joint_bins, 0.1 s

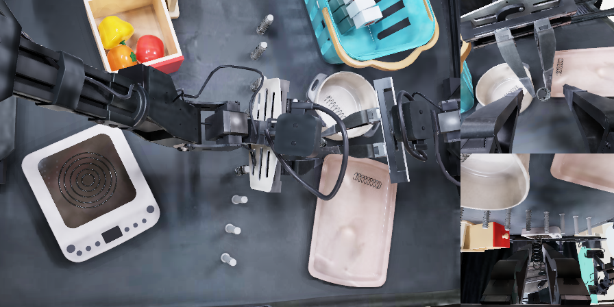R joints 5 -10 60 -4 -18 4, -40 -91 106, -9 83 -55, -99 -11 0, 14. L joints -6 16 34 -9 -31 14, -44 -67 124, -3 -94 -34, -99 8 -13, 45. Camera -120 202 715, 10 -22 -97, -3 -97 22

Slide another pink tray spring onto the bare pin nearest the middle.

128 128 128 128 128 128 0 128 128 128 128 128 128 171
